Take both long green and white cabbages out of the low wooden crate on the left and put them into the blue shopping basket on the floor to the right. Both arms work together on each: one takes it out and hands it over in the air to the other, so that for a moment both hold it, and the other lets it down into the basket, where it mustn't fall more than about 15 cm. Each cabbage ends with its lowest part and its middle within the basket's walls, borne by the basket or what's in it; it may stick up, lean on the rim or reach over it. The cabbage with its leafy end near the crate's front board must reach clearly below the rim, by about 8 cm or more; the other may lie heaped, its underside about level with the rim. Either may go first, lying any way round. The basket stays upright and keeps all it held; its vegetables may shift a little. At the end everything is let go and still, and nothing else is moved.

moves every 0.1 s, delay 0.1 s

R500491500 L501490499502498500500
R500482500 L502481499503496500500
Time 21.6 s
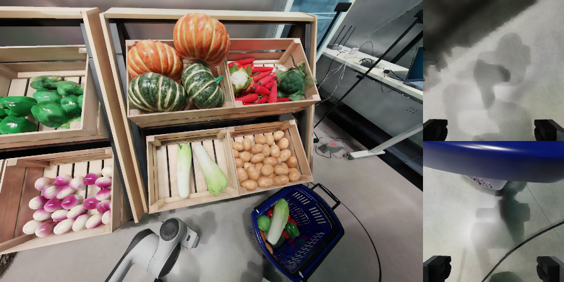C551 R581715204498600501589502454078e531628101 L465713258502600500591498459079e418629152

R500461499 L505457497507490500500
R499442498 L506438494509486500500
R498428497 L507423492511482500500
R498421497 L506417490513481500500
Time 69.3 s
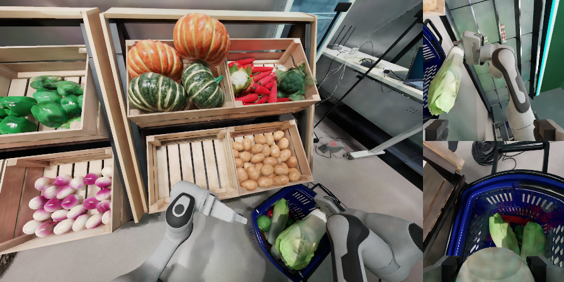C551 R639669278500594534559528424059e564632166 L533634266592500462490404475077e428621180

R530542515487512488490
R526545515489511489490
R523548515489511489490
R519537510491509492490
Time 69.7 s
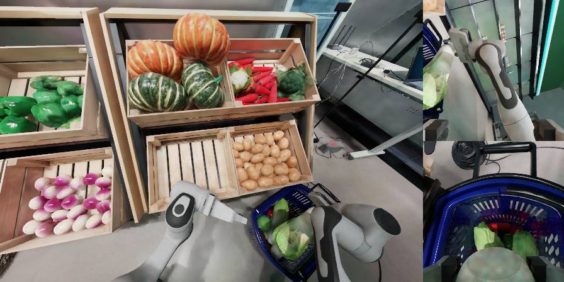C551 R644681282512596525555515418059e565636173 L533634266592500462490404475077e428621180

R517538508492508492490
R516539507493507493490
R517544506492508492490
R515536503493507494490
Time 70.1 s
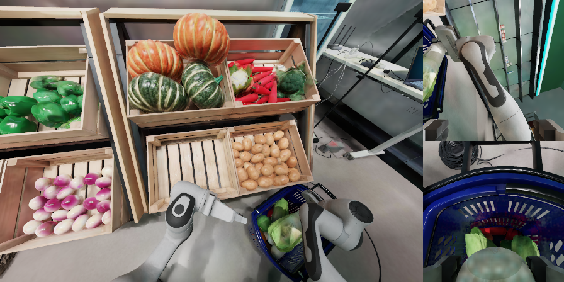C551 R646692286518596520551508415059e566640178 L533634266592500462490404475077e428621180

R513540501494506495490
R512542499495505496490
R512544497495505496490
R511535495495504496490
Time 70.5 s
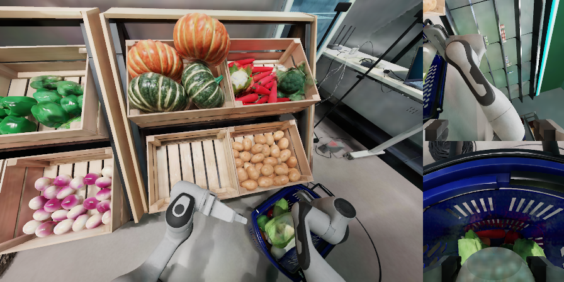C551 R647703288521596517549505413059e566643182 L533634266592500462490404475077e428621180

R510532494496504497490
R509527494497503497490
R509526494497503497490
R509524494497503498490
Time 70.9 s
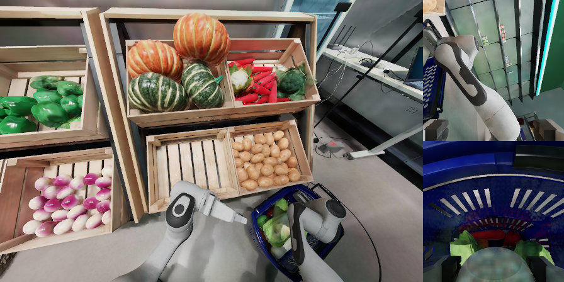C551 R648711288522596516549503413059e566645184 L533634266592500462490404475077e428621180

R508523494497503498490
R508519495497503498490
R508518495497503498490
R507517495497503499490
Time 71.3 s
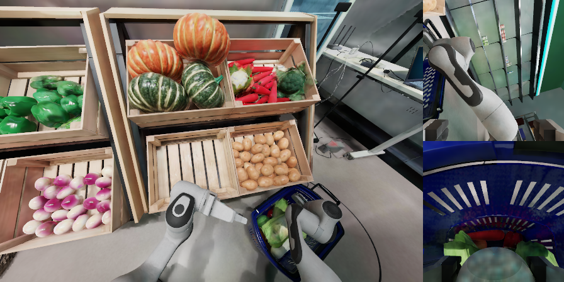C551 R648716288523596516549503413059e566646185 L533634266592500462490404475077e428621180

R507517495497503499490
R507517496497503499490
R508515496497503499490
R508513496497503499490
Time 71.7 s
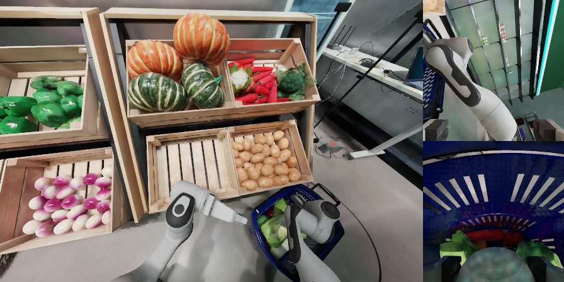C551 R648718288523596515548502412059e566646185 L533634266592500462490404475077e428621180

R508511496497502499490
R508510496497502499520
R508509496498502499520
R508509496498502499520
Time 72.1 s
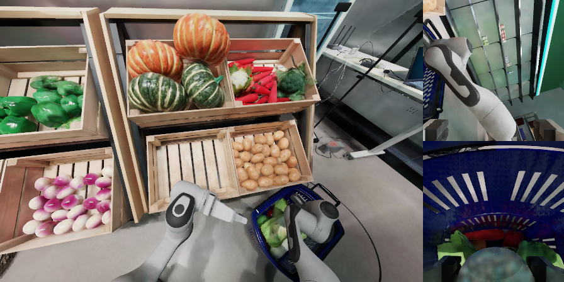C551 R648719288523596515548502412067e566647186 L533634266592500462490404475077e428621180

R508509496497502499500
R508509495497502499500
R508509495497502499500
R508509495497502499500
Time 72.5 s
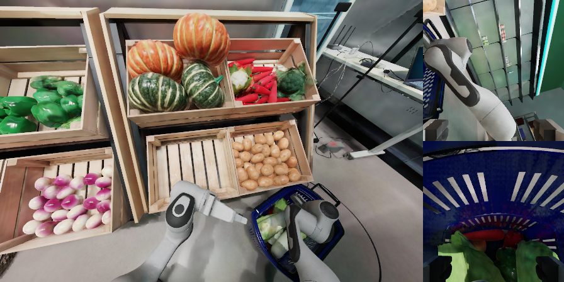C551 R648719288523596515548502412077e566647186 L533634266592500462490404475077e428621180

R508509495497502499500
R508509495497502499500
R508509496497502499500
R507506496498502499500
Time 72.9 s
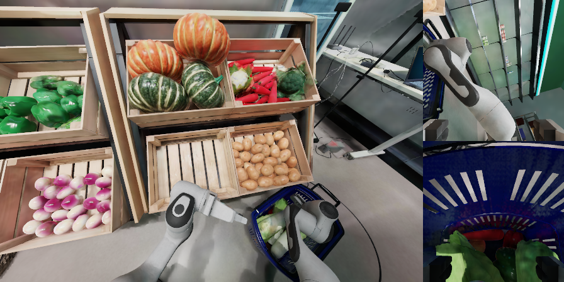C551 R648720287523596514548502412077e566647186 L533634266592500462490404475077e428621180

R505503498
R504500499
R503498500
R503498500
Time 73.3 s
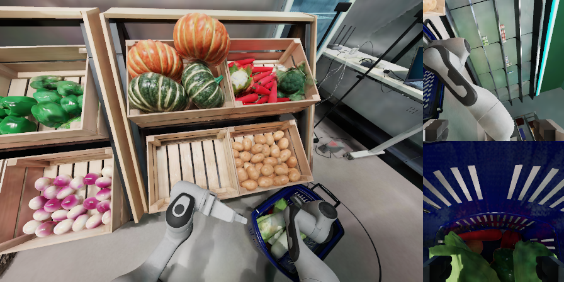C551 R649721287524596513547501412077e567647186 L533634266592500462490404475077e428621180

R503498500
R503498500
R503498500
R503498500
R503498500
R502499500
hold
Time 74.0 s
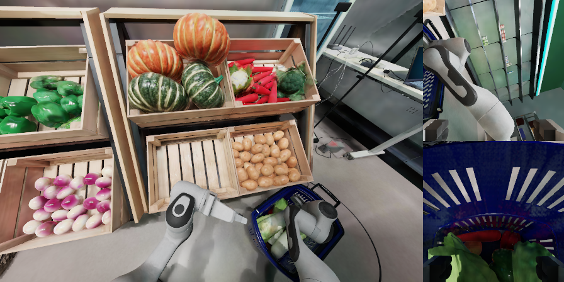C551 R649721286524596513546500411077e567647186 L533634266592500462490404475077e428621180

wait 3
R498492500
R496483499
R491463495
R486445491
